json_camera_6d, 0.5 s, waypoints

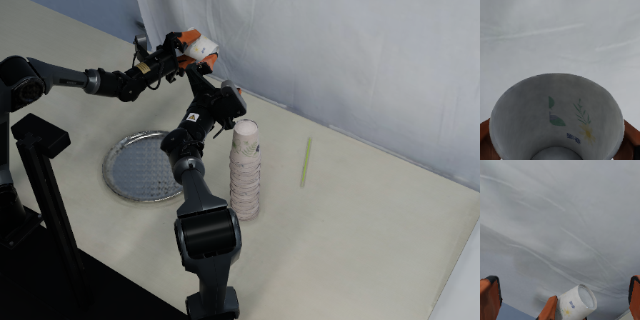R -35 -176 1309, 34 -70 63, 48 70 52, 92. L -117 -285 1545, 74 -53 41, 11 -51 -85, 71. Camera 1215, 0 -69 -72
{"right": {"position": [-0.035, -0.176, 1.309], "rotation": [0.807, -0.122, -0.578, 0.481, 0.704, 0.522], "gripper": 0.092}, "left": {"position": [-0.117, -0.285, 1.545], "rotation": [-0.660, -0.679, 0.322, 0.109, -0.510, -0.853], "gripper": 0.071}}

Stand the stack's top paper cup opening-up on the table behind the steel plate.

{"right": {"position": [-0.011, -0.070, 1.272], "rotation": [0.608, -0.406, -0.682, 0.737, 0.608, 0.295], "gripper": 0.092}, "left": {"position": [-0.133, -0.298, 1.672], "rotation": [-0.477, -0.879, -0.014, 0.468, -0.240, -0.850], "gripper": 0.060}}
